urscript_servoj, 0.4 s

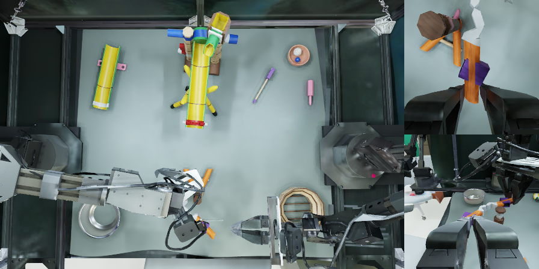R joints 44 -4 52 58 -53 -35, -177 -83 187, -4 98 -17, 100 4 -1, 0. L joints -11 12 2 1 76 51, -68 70 138, 3 1 -100, -45 89 -1, 15. Camera 3 -2 854, 7 0 -100, 0 -100 0
servoj([0.7691, -0.0707, 0.9039, 1.0058, -0.9326, -0.6083]) # right
rq_move(255) # right
servoj([-0.1973, 0.2115, 0.0316, 0.0187, 1.3332, 0.8830]) # left
rq_move(192) # left

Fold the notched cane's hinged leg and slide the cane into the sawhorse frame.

servoj([-0.1911, 0.2307, 0.0029, 0.0258, 1.3517, 0.8876]) # left
rq_move(255) # left
